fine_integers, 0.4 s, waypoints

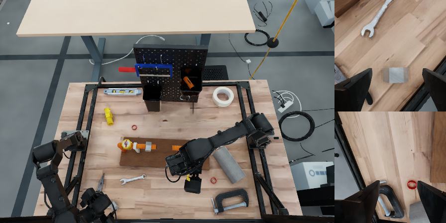R -185 -129 142, -27 -11 -96, 95 -21 -24, 47. L -294 245 89, 31 -36 -88, -74 -67 2, 63. Camera -314 -31 1029, 45 2 -89, 0 -100 -3
-18456,-12926,14204,-23357,-19208,4213,4736,-29377,24542,8894,26146,-11517,6492,6278

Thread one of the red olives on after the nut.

-18173,-22515,10064,-26412,-20248,8346,4630,-29384,24449,8975,26377,-11003,7033,6354
